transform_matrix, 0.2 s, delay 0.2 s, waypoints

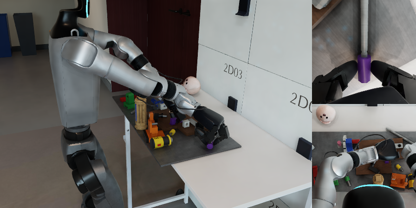R 377 -226 16, 1 0 -100, 83 -56 1, 17, tips -14 73 126, -15 100 124, -50 44 59. L 339 -55 28, 24 3 -97, 5 -100 -1, 12, tips 7 74 121, 9 94 127, 46 41 54. Camera -90 -920 514, 34 85 -40, 93 -37 1
right matrix: 0.561 0.828 0.009 0.377 0.828 -0.561 -0.003 -0.226 0.003 0.009 -1.000 0.016; gripper: 0.017; thumb: -0.014 0.073 0.126; index: -0.015 0.100 0.124; middle: -0.050 0.044 0.059
left matrix: 0.968 0.055 0.243 0.339 0.050 -0.998 0.025 -0.055 0.244 -0.012 -0.970 0.028; gripper: 0.012; thumb: 0.007 0.074 0.121; index: 0.009 0.094 0.127; middle: 0.046 0.041 0.054

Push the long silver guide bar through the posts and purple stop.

right matrix: 0.559 0.829 0.012 0.377 0.829 -0.559 -0.001 -0.230 0.005 0.010 -1.000 0.036; gripper: 0.000; middle: -0.050 0.044 0.058
left matrix: 0.969 0.058 0.242 0.339 0.053 -0.998 0.028 -0.056 0.243 -0.014 -0.970 0.028; gripper: 0.000
